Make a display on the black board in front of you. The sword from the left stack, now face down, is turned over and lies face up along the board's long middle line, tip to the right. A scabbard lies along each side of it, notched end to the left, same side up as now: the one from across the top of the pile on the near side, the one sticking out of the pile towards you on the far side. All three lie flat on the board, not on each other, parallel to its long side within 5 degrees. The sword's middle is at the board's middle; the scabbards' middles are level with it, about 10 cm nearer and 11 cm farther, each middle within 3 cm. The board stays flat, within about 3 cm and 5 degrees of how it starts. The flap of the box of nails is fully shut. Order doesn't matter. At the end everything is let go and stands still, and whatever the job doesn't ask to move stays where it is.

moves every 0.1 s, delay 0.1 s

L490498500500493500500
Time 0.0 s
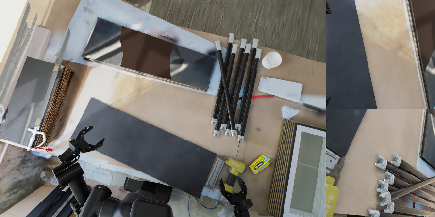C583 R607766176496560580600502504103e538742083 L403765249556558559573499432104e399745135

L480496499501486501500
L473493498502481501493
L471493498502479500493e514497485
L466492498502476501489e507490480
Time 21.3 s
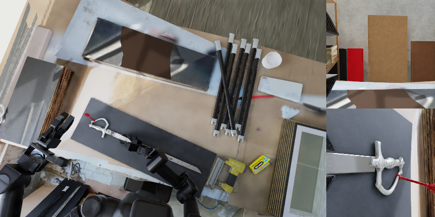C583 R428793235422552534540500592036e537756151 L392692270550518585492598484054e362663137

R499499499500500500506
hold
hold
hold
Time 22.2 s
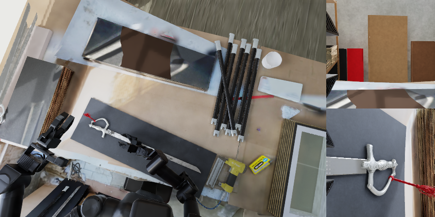C583 R429785233422552533540501592045e538755152 L392692270550518585492598484054e362663137

R553466513500507500500e534496500
R564479518501509499500
R570489520500511499500
R567490517499510499500
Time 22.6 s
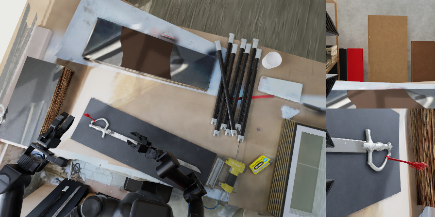C583 R450773238425552541548500587045e549754150 L392692270550518585492598484054e362663137

R568491517499510499500
R568490518500511499500
R569492517500511499500
R568492516499510500500
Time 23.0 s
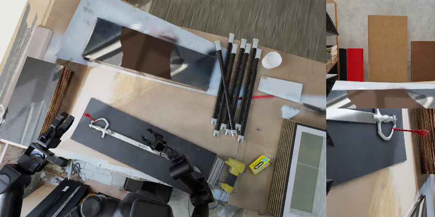C583 R476769244432553551560501580045e559753144 L392692270550518585492598484054e362663137

R570493517499511499500
R570493517499511499500
R569494515499511499500
R570496515500511499500
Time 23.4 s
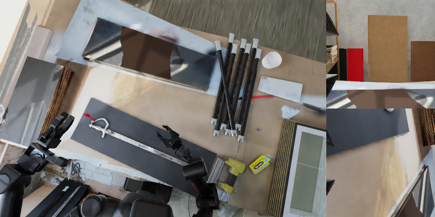C583 R502766250440554559571501571045e567751139 L392692270550518585492598484054e362663137

R570498514500511499500
R571500514499511499500
R571501513499511499500
R572502513499511499500
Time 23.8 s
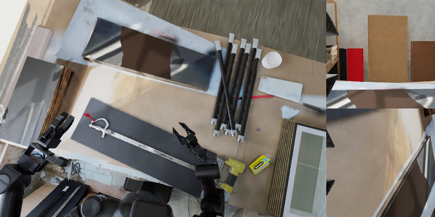C583 R529764255450555566580501560045e573748135 L392692270550518585492598484054e362663137

R571504512499511500500
R571504511499511500500
R571506510499511499500
R571506510499511499500
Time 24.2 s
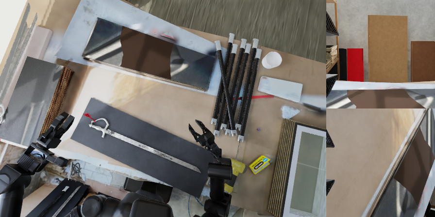C583 R556766260460556572588501548045e578745133 L392692270550518585492598484054e362663137

R571506510499511499500
R572507510500511499500
R572508510500511499500
R572509509499511499500
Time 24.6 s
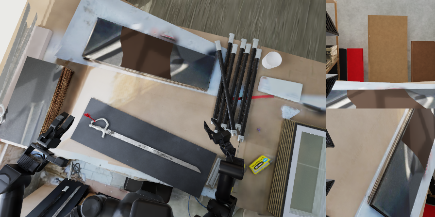C583 R583769263471557577594501534045e582742134 L392692270550518585492598484054e362663137

R571507509499510499500
R571507509500510499500
R569506509500511499500e506491520
R566506508499510499500e505490523
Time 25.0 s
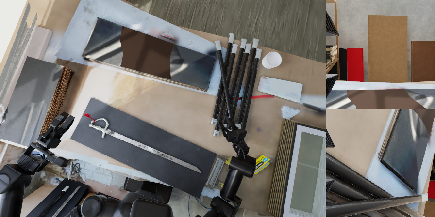C583 R610773266483559579598500521046e585738139 L392692270550518585492598484054e362663137

R549503508500508500500
R537502506500506500500
R519500504
R508499501
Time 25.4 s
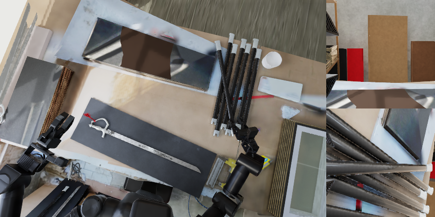C583 R628775268491559580599500511046e587736146 L392692270550518585492598484054e362663137

hold
hold
hold
R500506510 L510502506500501501500
R498512521 L520504511499502503500
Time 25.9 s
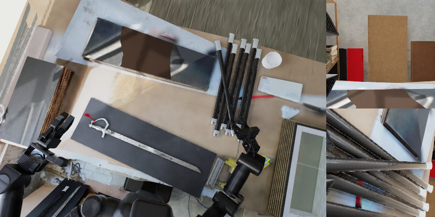C583 R629775269491559580599500511046e587735148 L392692270550518585491598484054e362663138

R494519536 L537506518498504505500
R493523546 L545506523499505506500
R493523540 L554507525499506506500
R494520529 L555508526498506506500e486509536
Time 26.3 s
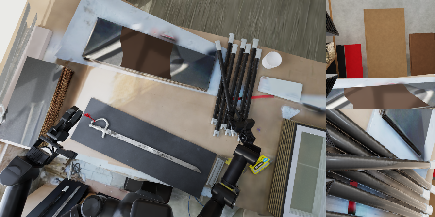C583 R628784282491559580599500511046e584731161 L404695279550524583484597482054e359662145

R499518516 L557508526498506507500e486513542
R498516510 L558505526499506506500
R500508504500501500460 L559505525499507506500
R500503501500501500460 L558508526498507507500
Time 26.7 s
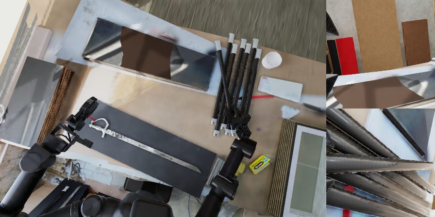C583 R627791288491559580599500511042e582724173 L423698290552532579473594480054e355666162

R500501500500500500462 L558507526498506506500
R500502499500500500468 L558506525499506506500
R501495492500501501468 L558507524499506506500
R502488484499501500468 L558508524498506506500
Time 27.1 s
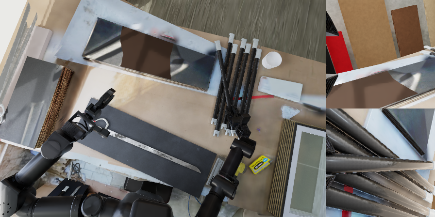C583 R627790288491559580599500511032e582725172 L444702300552540575461590480054e356674185

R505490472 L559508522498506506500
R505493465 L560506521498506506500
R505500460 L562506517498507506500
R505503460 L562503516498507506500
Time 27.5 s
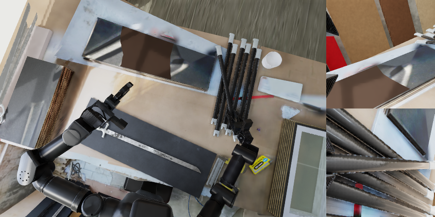C583 R628787278492559580599500510032e584733158 L464708309552549570449584479054e365688209

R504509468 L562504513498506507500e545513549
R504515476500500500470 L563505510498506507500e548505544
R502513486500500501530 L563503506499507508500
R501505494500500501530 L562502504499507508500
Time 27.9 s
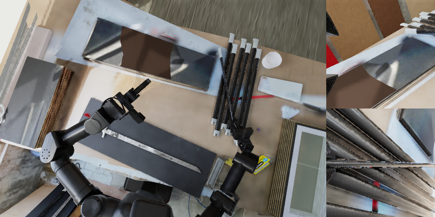C583 R629789267492558581599499511016e584737148 L486713314550558564438576480054e383695227

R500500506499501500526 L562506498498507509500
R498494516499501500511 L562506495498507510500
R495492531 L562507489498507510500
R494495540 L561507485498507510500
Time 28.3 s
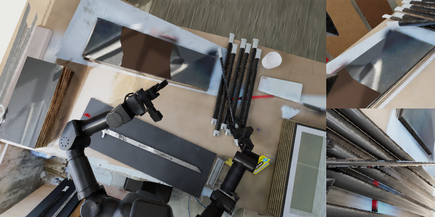C583 R629789270492559580600500510043e584736151 L509717314546567558427566482054e404694238

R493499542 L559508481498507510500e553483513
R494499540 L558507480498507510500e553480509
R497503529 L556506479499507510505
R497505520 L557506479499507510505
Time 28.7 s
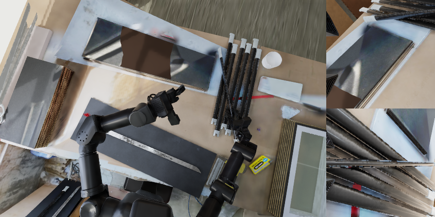C583 R627790285492559580600500510043e582730166 L530723307540576551417553487054e425689243

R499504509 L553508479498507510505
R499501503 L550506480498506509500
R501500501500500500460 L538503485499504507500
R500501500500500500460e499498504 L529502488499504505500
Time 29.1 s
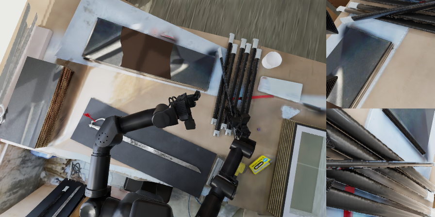C583 R627791288492559581600500510039e581725173 L549727299533582546409541492059e446685241

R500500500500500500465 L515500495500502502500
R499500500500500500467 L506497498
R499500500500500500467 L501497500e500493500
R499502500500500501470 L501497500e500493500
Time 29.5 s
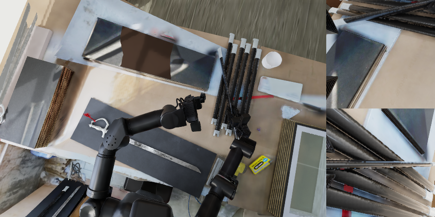C583 R627790289492558581599499510023e581724173 L554728297532584544408538494059e454683239

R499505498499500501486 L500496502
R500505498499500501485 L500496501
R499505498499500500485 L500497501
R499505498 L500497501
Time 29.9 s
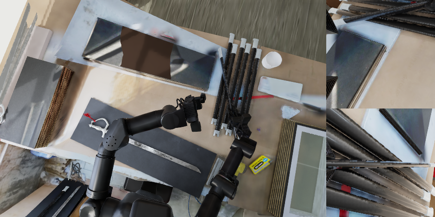C583 R627790289491558581599500511015e581724174 L554728297532584545408538494059e453682239

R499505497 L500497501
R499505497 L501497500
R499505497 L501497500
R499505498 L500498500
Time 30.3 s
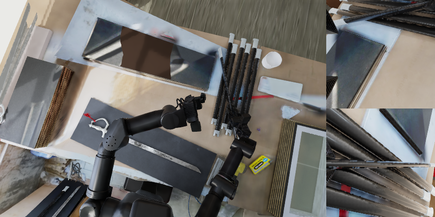C583 R627790289492558581599499511015e581724173 L554728297532584545408538494059e453682239

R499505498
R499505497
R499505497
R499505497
